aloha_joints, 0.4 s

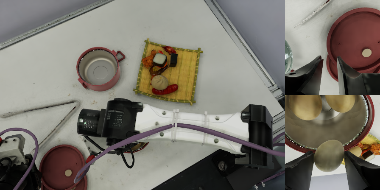R joints 53 116 105 -79 6 -37, 248 -38 126, 9 -5 -99, 100 2 9, 50. L joints 2 75 48 -39 9 17, 263 300 81, 40 -13 -90, -30 -96 1, 24. Camera 158 2 775, 23 -14 -96, -48 -88 1
[0.038, 1.305, 0.832, -0.687, 0.159, 0.297, 0.27, 0.931, 2.023, 1.834, -1.380, 0.105, -0.651, 0.57]

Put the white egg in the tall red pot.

[0.038, 1.305, 0.832, -0.687, 0.159, 0.297, 0.27, 0.925, 2.014, 1.594, -1.102, 0.106, -0.655, 0.50]
